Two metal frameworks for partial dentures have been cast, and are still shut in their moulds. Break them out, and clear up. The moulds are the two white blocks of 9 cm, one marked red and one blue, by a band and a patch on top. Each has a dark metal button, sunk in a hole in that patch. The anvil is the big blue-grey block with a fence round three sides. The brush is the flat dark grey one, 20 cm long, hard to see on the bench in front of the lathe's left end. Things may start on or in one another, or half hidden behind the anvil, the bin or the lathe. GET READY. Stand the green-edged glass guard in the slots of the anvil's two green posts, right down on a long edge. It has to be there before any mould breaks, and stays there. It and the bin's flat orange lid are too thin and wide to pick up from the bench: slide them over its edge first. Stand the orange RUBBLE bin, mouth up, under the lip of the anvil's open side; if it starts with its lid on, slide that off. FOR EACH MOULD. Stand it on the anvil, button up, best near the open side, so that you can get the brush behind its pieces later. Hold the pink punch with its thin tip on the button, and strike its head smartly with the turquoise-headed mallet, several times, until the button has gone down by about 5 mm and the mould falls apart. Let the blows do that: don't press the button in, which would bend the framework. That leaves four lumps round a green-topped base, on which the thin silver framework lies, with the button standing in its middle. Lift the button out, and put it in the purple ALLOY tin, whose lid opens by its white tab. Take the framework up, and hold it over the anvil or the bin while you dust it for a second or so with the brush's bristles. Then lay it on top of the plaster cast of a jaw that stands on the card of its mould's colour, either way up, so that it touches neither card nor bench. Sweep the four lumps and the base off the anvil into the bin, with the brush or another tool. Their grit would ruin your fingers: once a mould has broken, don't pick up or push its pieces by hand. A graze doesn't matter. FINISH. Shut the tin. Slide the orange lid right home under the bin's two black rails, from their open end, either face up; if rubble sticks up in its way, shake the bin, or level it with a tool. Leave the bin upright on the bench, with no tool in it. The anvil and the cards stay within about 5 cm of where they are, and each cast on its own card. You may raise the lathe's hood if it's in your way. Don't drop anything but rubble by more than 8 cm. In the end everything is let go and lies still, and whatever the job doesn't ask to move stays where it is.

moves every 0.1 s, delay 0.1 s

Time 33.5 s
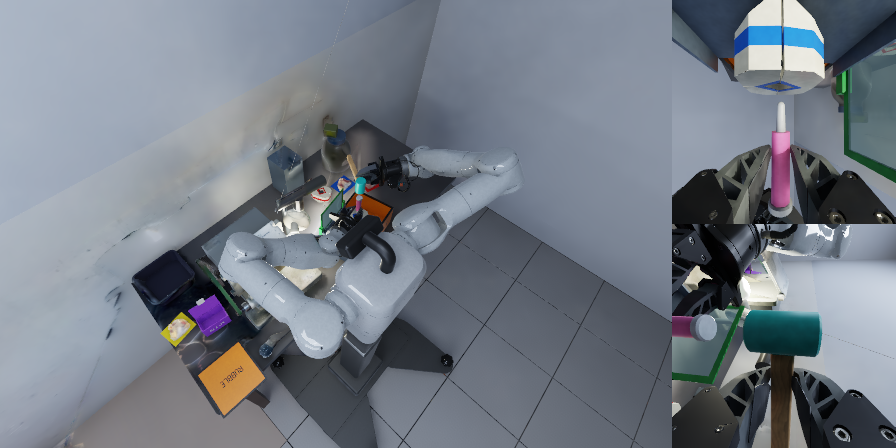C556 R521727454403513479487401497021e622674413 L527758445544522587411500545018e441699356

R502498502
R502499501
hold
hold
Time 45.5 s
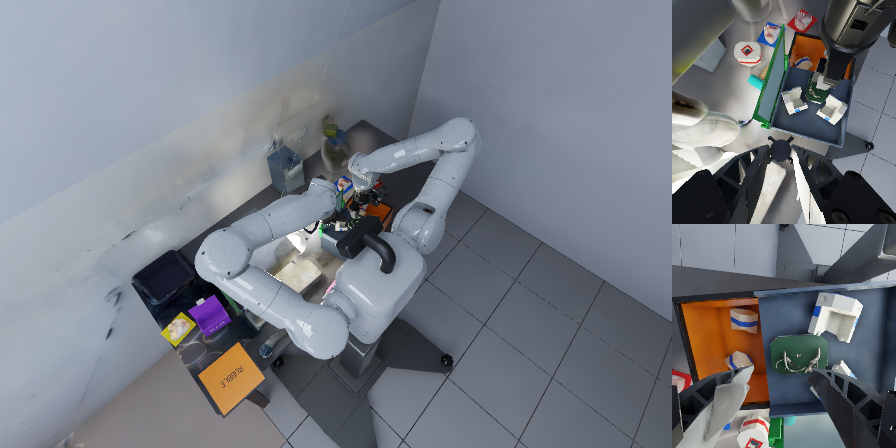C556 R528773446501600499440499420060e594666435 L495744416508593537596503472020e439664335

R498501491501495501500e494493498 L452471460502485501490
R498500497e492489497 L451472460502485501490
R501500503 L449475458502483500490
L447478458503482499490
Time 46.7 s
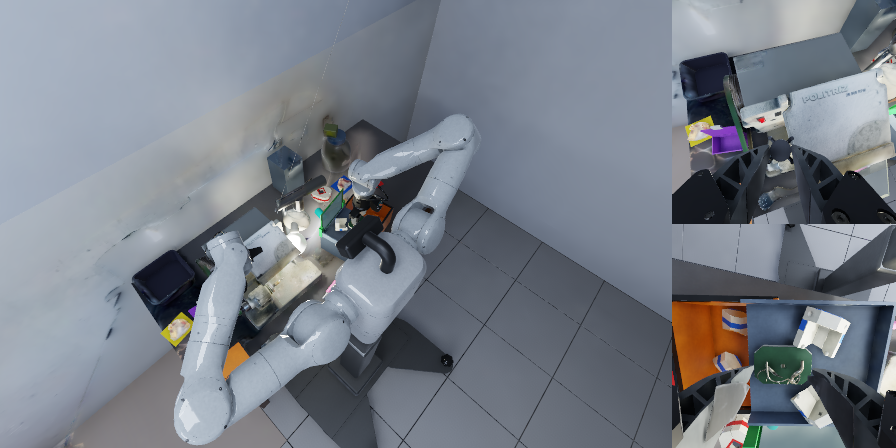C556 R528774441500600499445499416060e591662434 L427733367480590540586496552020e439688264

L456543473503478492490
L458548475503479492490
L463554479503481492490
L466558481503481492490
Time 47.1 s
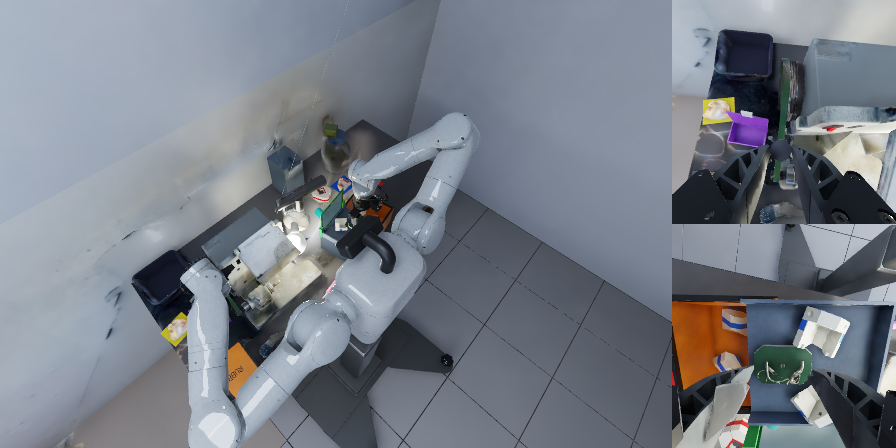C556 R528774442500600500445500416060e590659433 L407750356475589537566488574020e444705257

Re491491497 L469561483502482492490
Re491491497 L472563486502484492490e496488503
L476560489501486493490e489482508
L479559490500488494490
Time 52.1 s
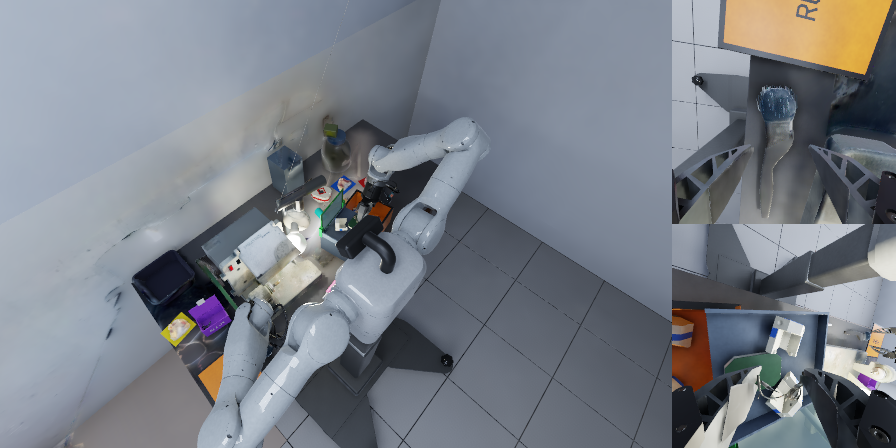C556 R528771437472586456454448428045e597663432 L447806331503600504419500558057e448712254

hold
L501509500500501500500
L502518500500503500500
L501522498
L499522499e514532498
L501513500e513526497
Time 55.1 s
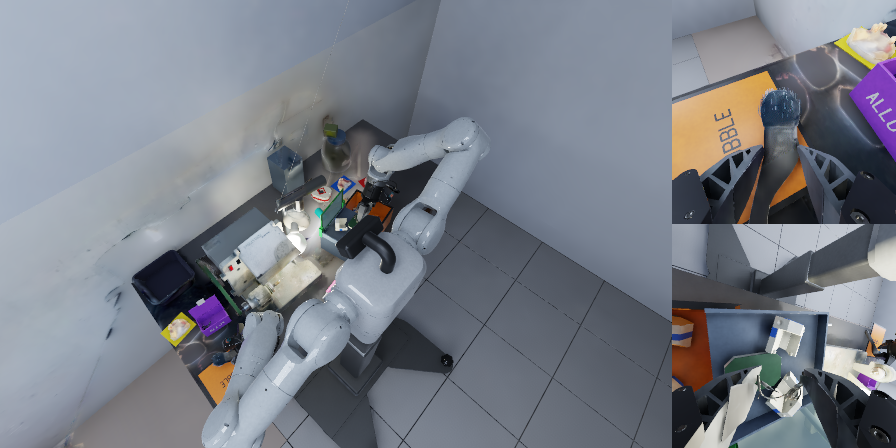C556 R528771437472586456454448428045e597663432 L413810317441579484473499596033e448721257

L494506498498511516490
L496505497498508512490
L499505497498505507490
L500496498500502503490
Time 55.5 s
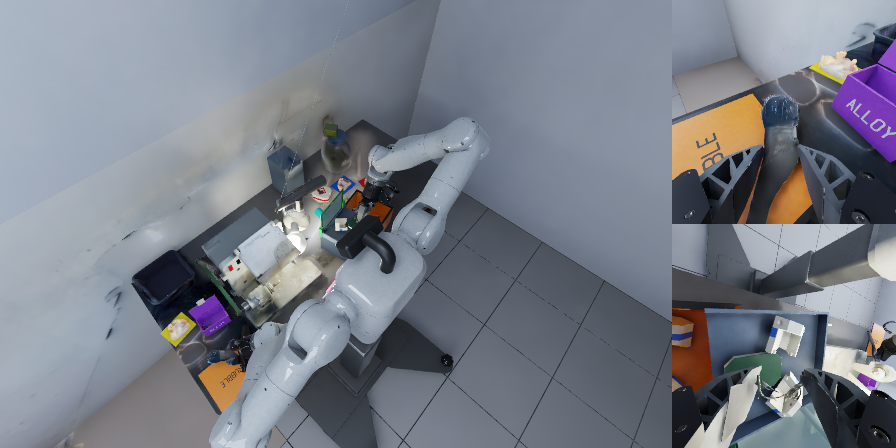C556 R528771437472586456454448428045e597663432 L409810317423563493488496599033e450724256

L501488498
L491471507500504498490e490470497
L482459513501507496490e480448502
L470448523502511495490
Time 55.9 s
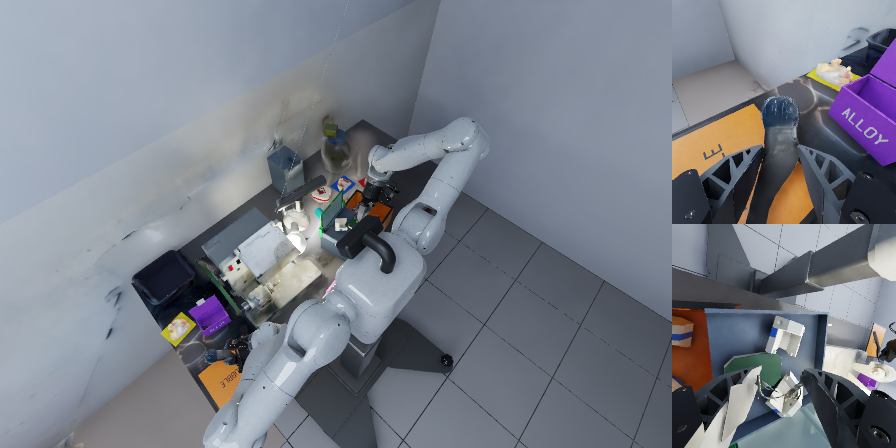C556 R528771437472586456454448428045e597663432 L407804317424565495491497600033e448715257

L465446528502515494490
L462439534502518495490
L465436533501519494490
L473435535502519494490e530429513
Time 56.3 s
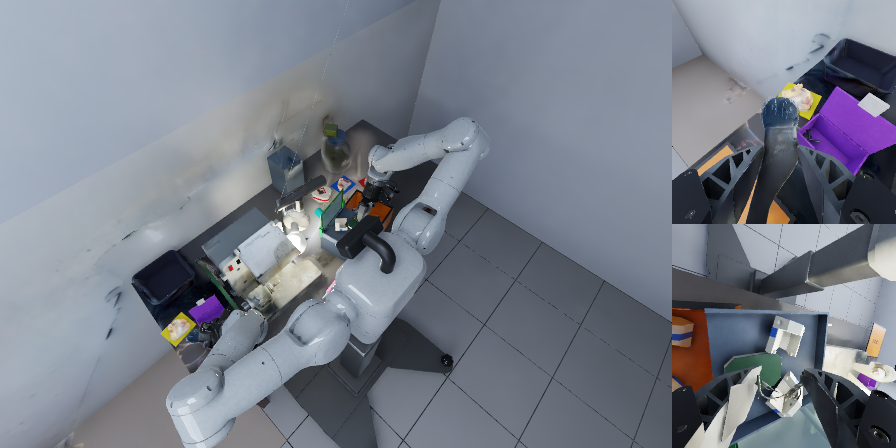C556 R528771437472586456454448428045e597663432 L395783328434574512513495599033e442678266

L477435536502519495490e531445511
L488435540500521494490
L497435542500521494490
L509437544501521495490
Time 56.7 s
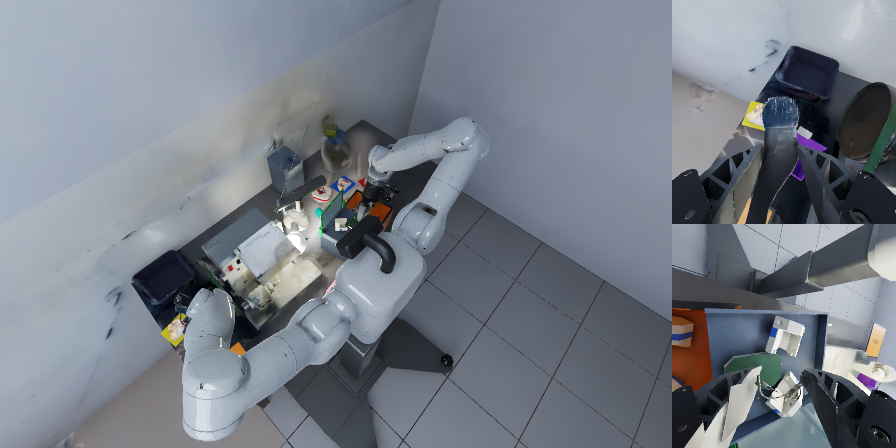C556 R528771437472586456454448428045e597663432 L390759343450582530540491591033e453657270

L518442543500521495490e518479510
L528448542499521495490e515480513
L534453541499520496490
L544459541499520497490
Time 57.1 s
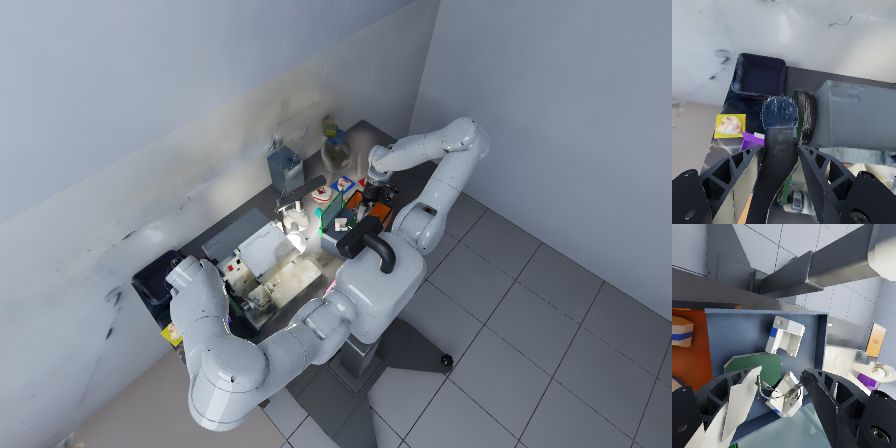C556 R528771437472586456454448428045e597663432 L400738360469586541565488575033e460649273

L549461540499520497490
L555468538499520498490
L556475537500519499490
L563485536500520499490
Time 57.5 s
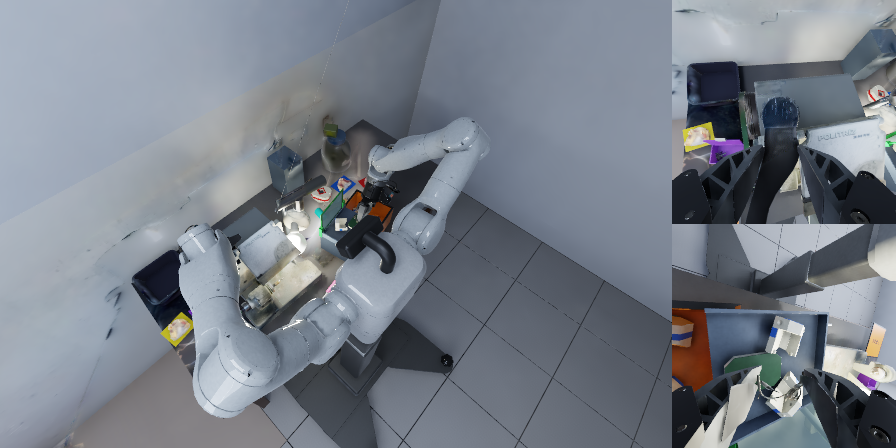C556 R528771437472586456454448428045e597663432 L421723375485588546582486555033e464644277

L566490535500520499490e509486518
L567498535501521500490e507487521
L565503534502521502490
L566511532502521502490
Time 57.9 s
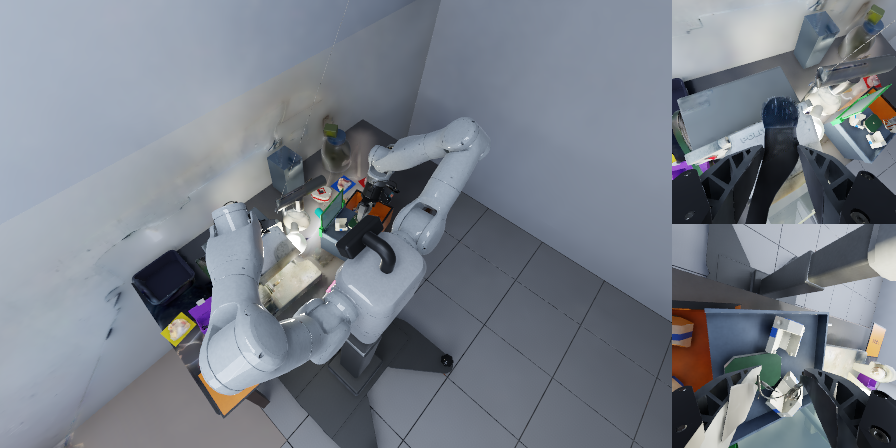C556 R528771437472586456454448428045e597663432 L446719389498587550594485529033e466640284

L565516532503521503490
L563525530504522503490
L562530529504522504490e483500540
L559538526504520505490e482502547
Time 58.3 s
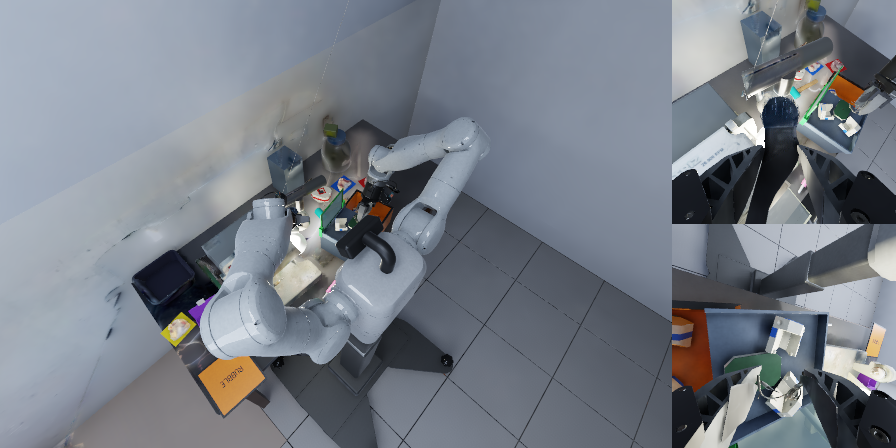C556 R528771437472586456454448428045e597663432 L470726403508583555600490500033e465637297

L557542525506520505490
L554550520506520505490
L550554519507519506490
L547560516507517506490e493524574
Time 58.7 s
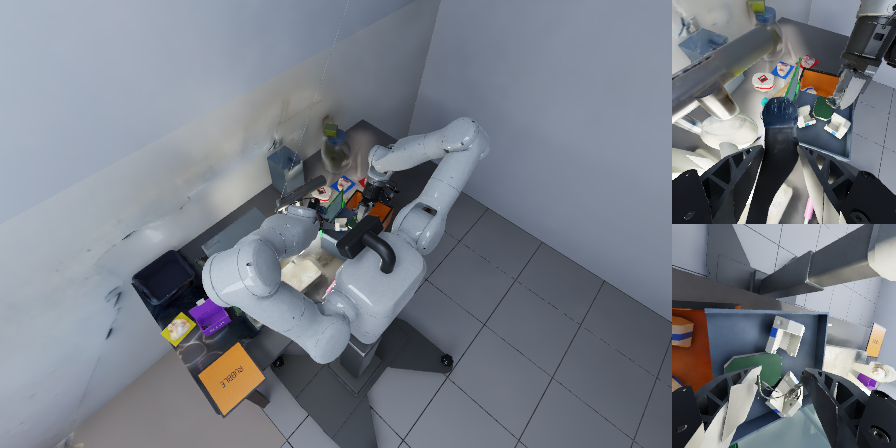C556 R528771437472586456454448428045e597663432 L491742415516577561596502472033e461639319

L544563515507517506490e495535577
L540560512507515504490
L532556510507512504490
L520541505504508503490
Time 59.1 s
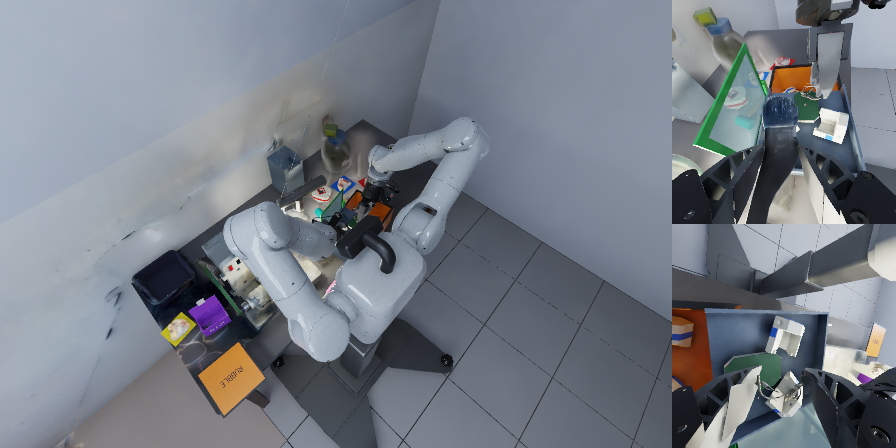C556 R528771437472586456454448428045e597663432 L507765423523570567586517452033e462650347

L511526502502505502490e497525522
L504511502e491515508
L503505499
hold
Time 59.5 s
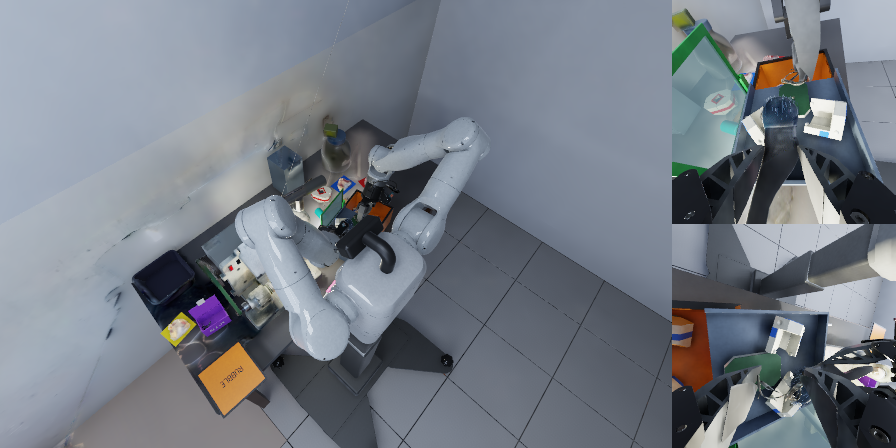C556 R528771437472586456454448428045e597663432 L511774424526569568582522447033e463659358

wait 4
L506499506500500499508
L511499511
L514499513
L515499513e496511506
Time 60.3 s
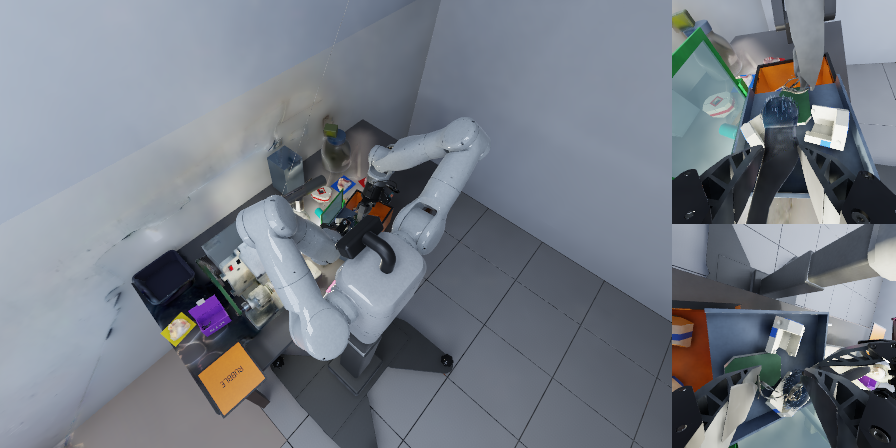C556 R528771437472586456454448428045e597663432 L513774427526569568583521448033e463660359

L506497510e490509501
L497495507
L500496502
L506499497
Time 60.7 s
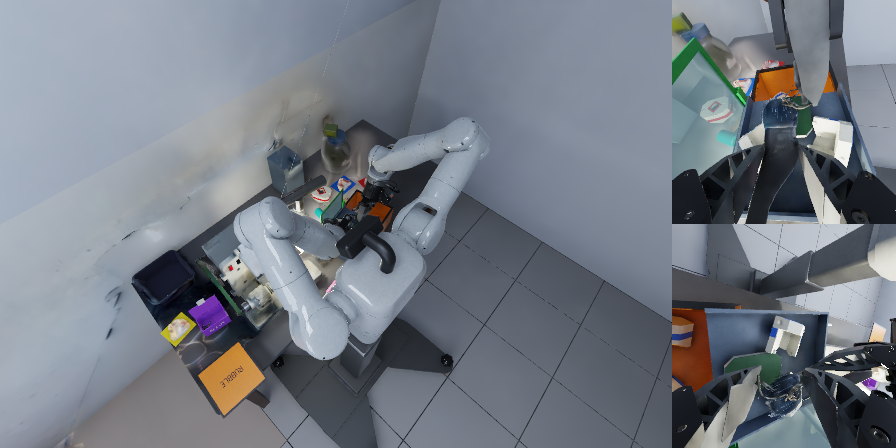C556 R528771437472586456454448428045e597663432 L515773430526569568582520447034e461662359

L511501493
L512501492e495507502
L505499496e490507499
L498498501
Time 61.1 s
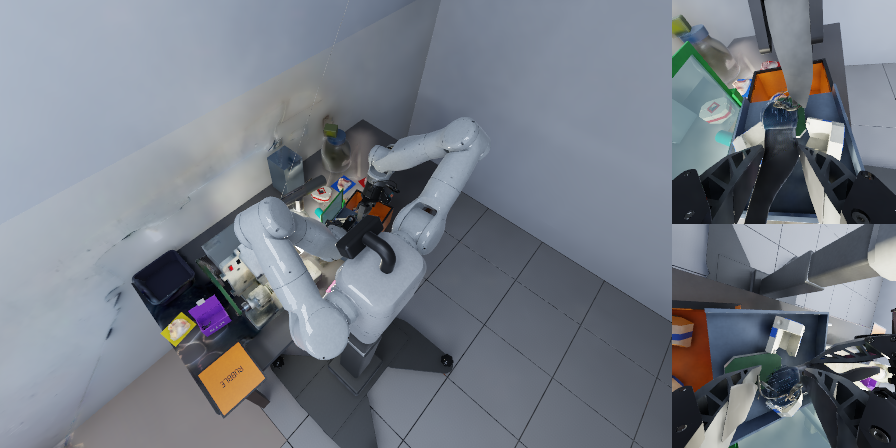C556 R528771437472586456454448428045e597663432 L517773429526569568582521447034e461663359

L493497505
L491497506
L496498502
L504500497
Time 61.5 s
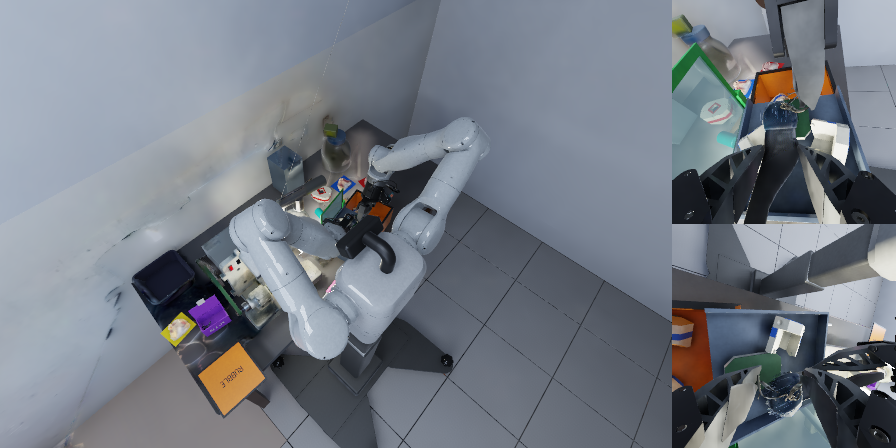C556 R528771437472586456454448428045e597663432 L516772430526569568583520447034e459664358

L509501493
L512502492
L505500497e495505500
L498499501e491504497
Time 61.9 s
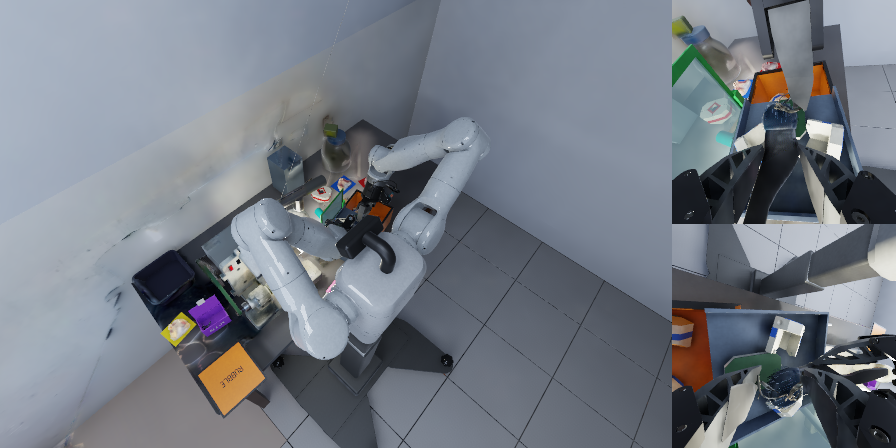C556 R528771437472586456454448428045e597663432 L518772429526569568582521447034e459664359

L492497505
L491497506
L497498501
L505500496
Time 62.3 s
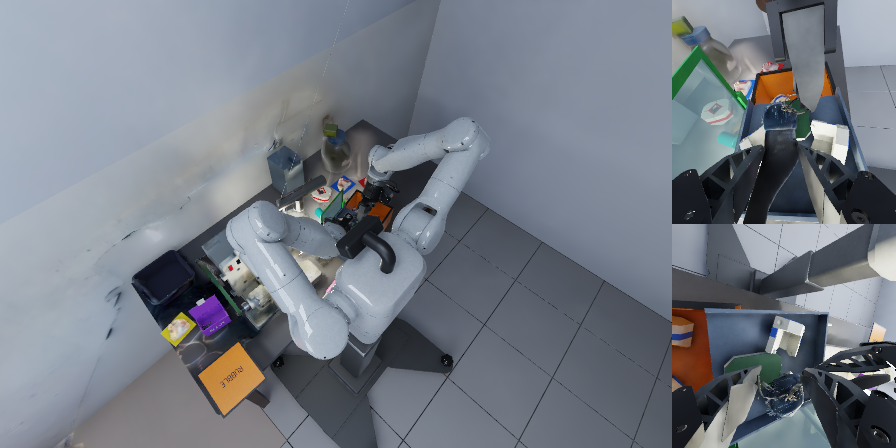C556 R528771437472586456454448428045e597663432 L516771430526569568583520447034e457665357

L510502493
L512502492
L505500497
L498498501
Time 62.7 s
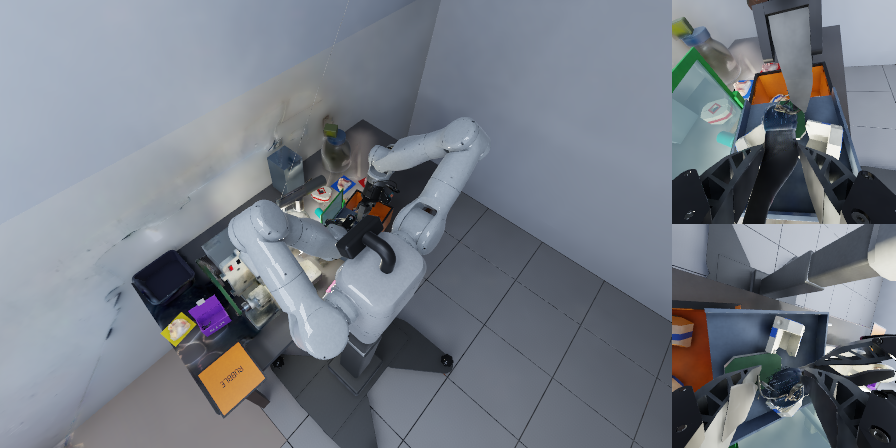C556 R528771437472586456454448428045e597663432 L518771429526569568583521448033e457665358

L491500498e490502494
L488502492e488503492
L489505486
L489505486
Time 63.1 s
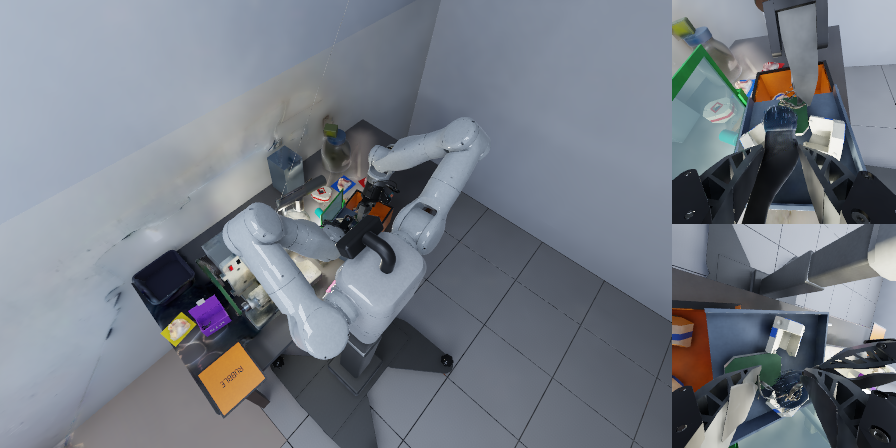C556 R528771437472586456454448428045e597663432 L515771427526568568582521447033e454665356

L493503491
L498501496
hold
hold
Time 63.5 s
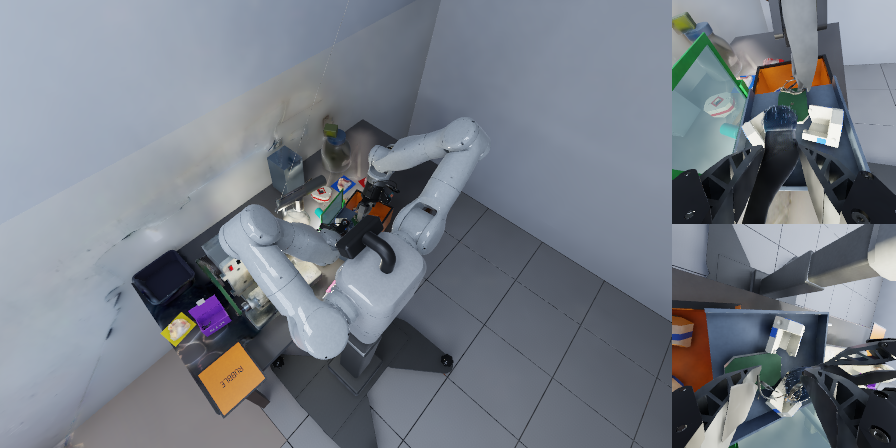C556 R528771437472586456454448428045e597663432 L513772425526569568582521447033e453665354

R505496505 L502498493496498500490
R510491511 L504497487492496500490
R510494528504501498490e485483496 L509491476486493499490
R507498539507502498490e477483500 L512488467480491499490
R502509554511504496490 L515485467480492499490
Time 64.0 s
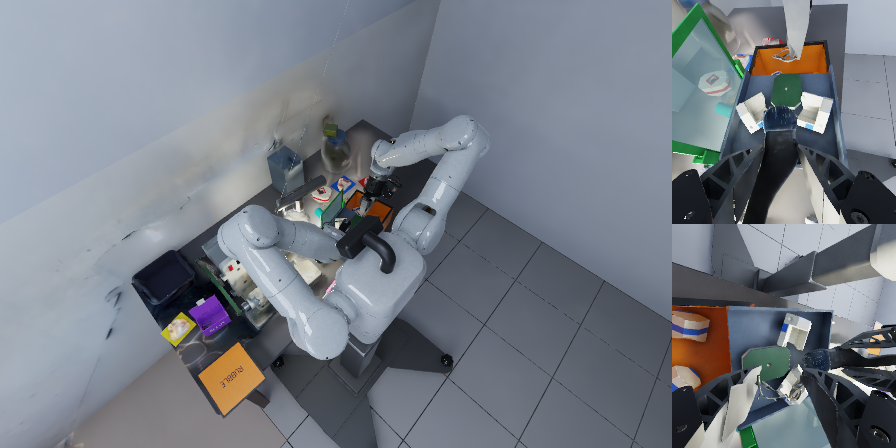C556 R531768444472587459453450427045e594660431 L513771416520580556588511453033e453662352

R496518565514505495490 L514485471482492499490e499494492
R489523568514505496490 L508499481489494499490e496505501
R488526567513505496490e465514523 L506513490495497498490
R487529565513506495490e458517523 L504519496497499499490
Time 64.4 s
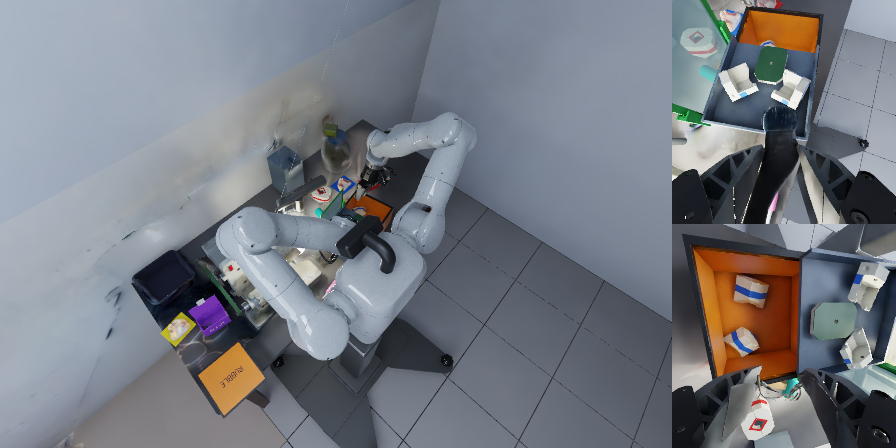C556 R529775471475594479446468422045e585663438 L517769406516590540592501461033e453660350

R488533565513505493490 L505517504
R485535562512505494490 L514510522502500499490
R484537561511506495490 L522506534503500499490
R484538555510505495490 L528502544504500499490
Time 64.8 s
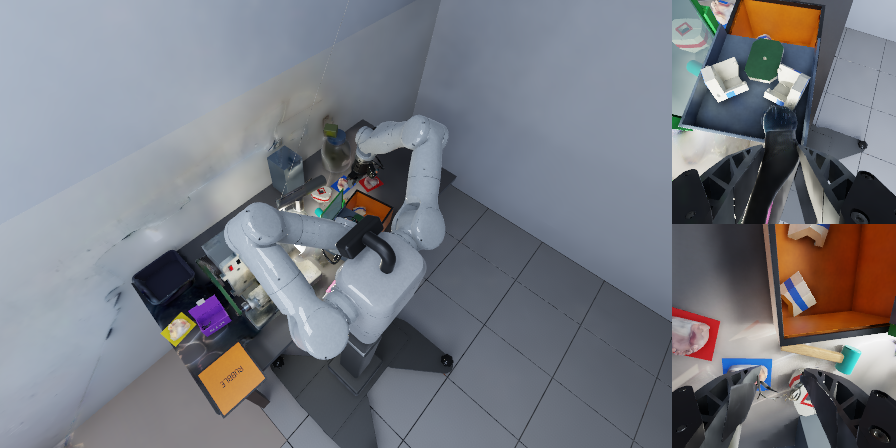C556 R522787498481598499437487423045e569673446 L521774411517590540592500461033e456665357

R485538550509504494490 L531502547504500498490e514530528
R489528534506503496490 L531502547504500498490e511535526
R494520521504502497490 L531503544503499497490
R499510510 L522500530503499498490
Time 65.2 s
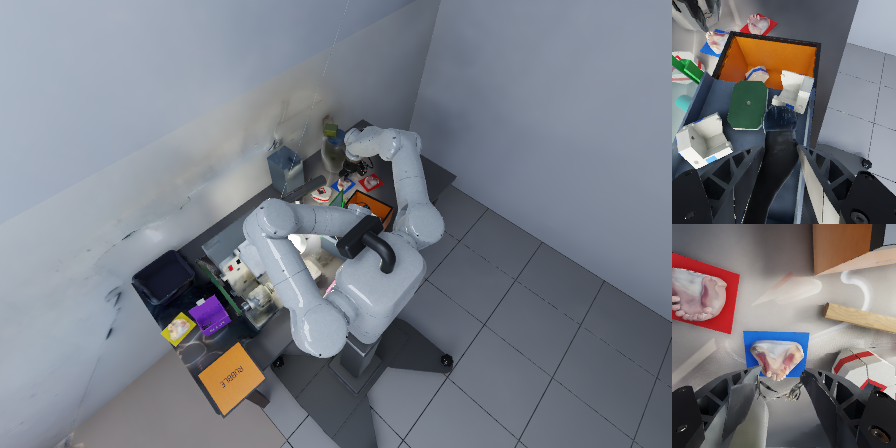C556 R517798516486598511433499426045e555687451 L533775429518587545592501461033e462674367

R500504502 L513498518e503518508
L501488500e488510498
L495479486498500499490
L479480480497497500490
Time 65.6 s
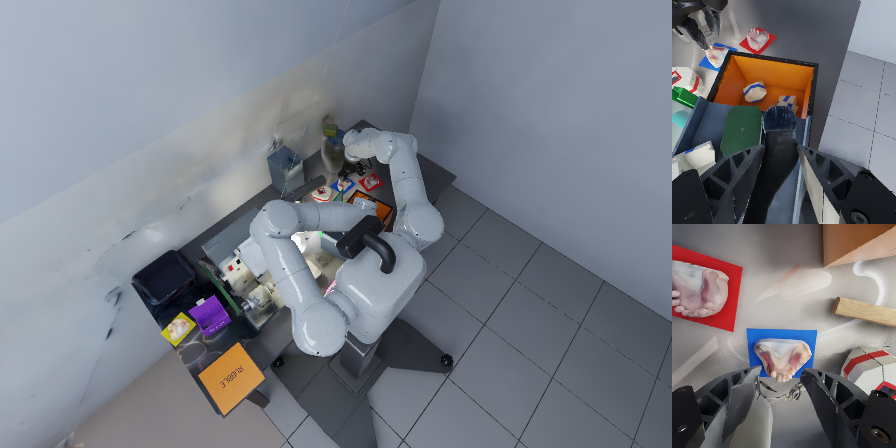C556 R517800517488599512432500426045e553689451 L536772434518587546593500462033e462679369

L468484480497493501490
L452491478496487501490e466497474
L443495477496484501490e462502470
L449499478496485500490
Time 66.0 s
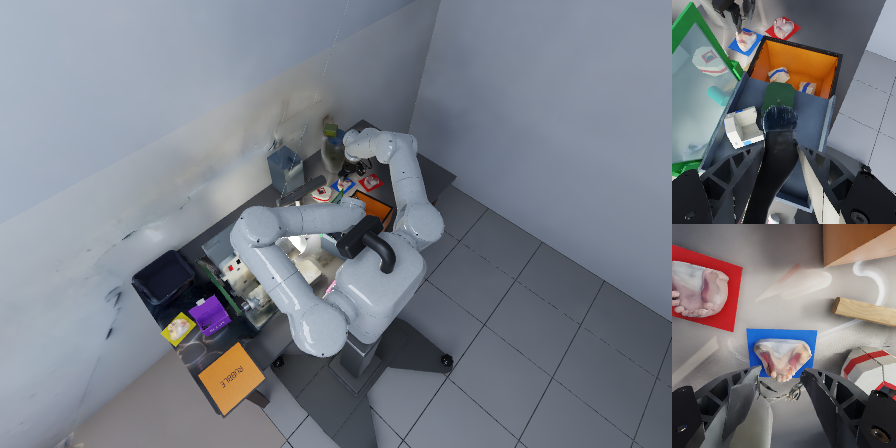C556 R517800517488599512432500426045e553689451 L519767426511589544597500476033e452675360

L456500481496487500490
L471510487498492501490
L484519492499496501490
L499522497e496518506
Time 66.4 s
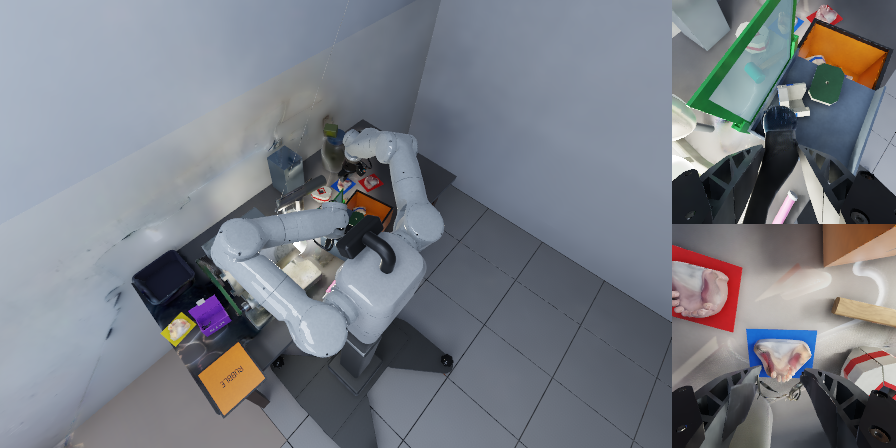C556 R517800517488599512432500426045e553689451 L504769420503591542600500492033e443676352

L505518506500500499490e500519510
Re495499499 L517511522502500499490
Re494498499 L523506534503500500490
L529503543505500499490
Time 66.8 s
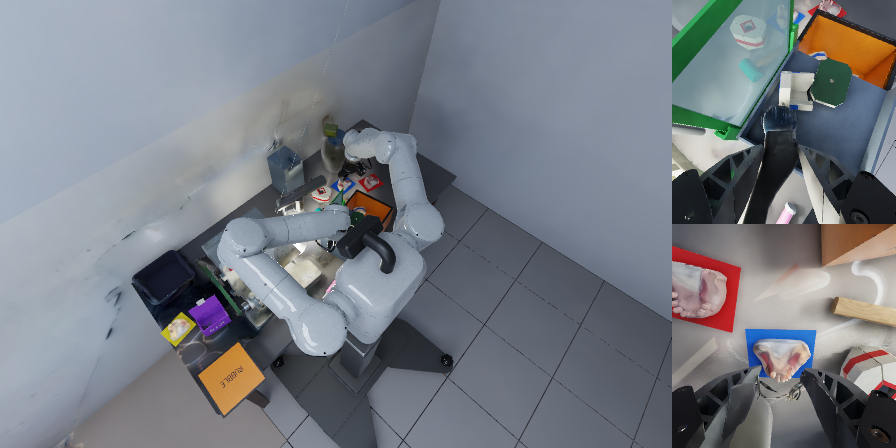C556 R517800517488599512432500427045e552689451 L507774425503590543600500492033e446682357

L531502547505500499490e526525528
L530503543504500499490e525527525
L528503539504500499490
L516499523
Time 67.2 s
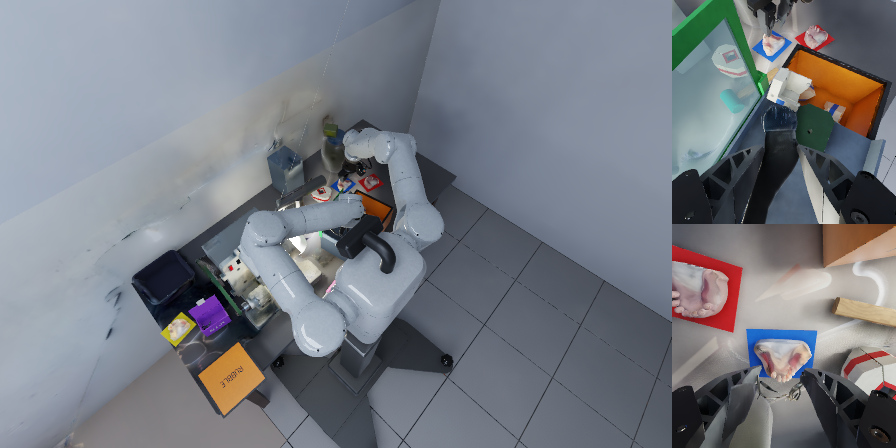C556 R517800517488599512432501426045e552689451 L519775443504587549600500492033e455689367

L507494508
L496484492499500499490e488500493
L490475481498501500490e479495486
L490481464497508500490
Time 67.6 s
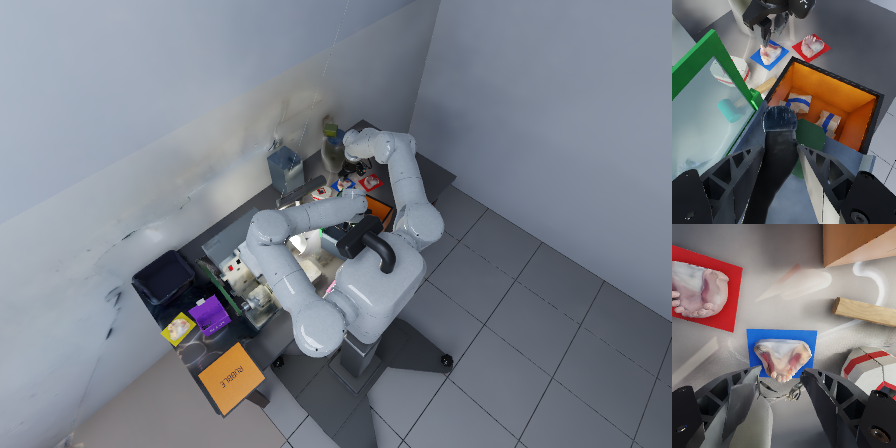C556 R517800517488599512432500426045e551689451 L519771445503587549600501492033e456690368

L492488452497516500490
L491494446496518501490
L492496446496519501490
L495505461497513501490e478508477
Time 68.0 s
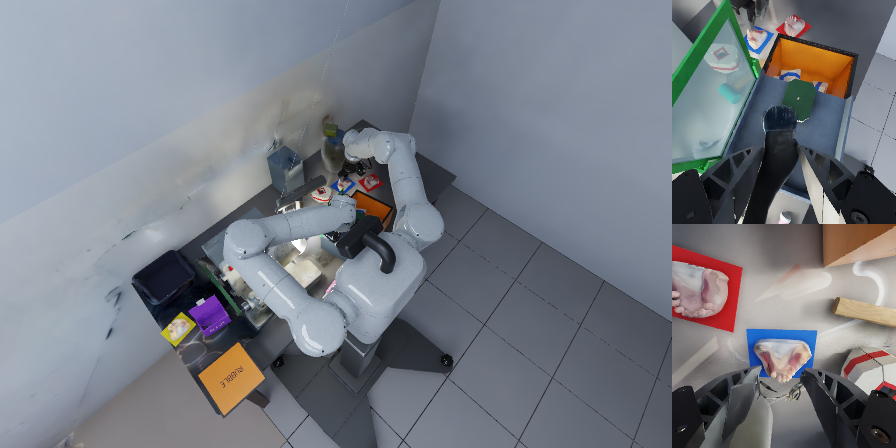C556 R517800517488599512432500426045e551689451 L515767426513589543596500471033e444687358

L495514477498507501490e486516488
L501523488499503499490
L501529494
L510522508499501499490
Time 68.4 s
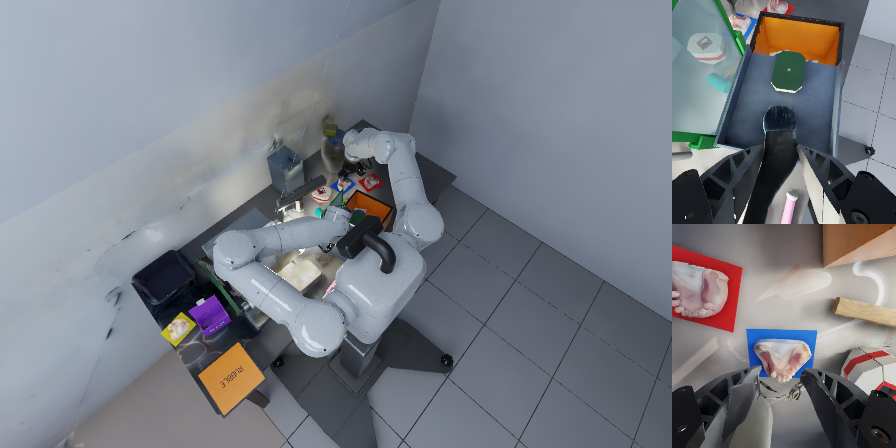C556 R517800517488599512432500426045e551689451 L513773418516590541593501463033e439691353

L518511522501501499490
L523504537504500498490
L529503542504500497490e524523526
L526503539503500498490e524523523
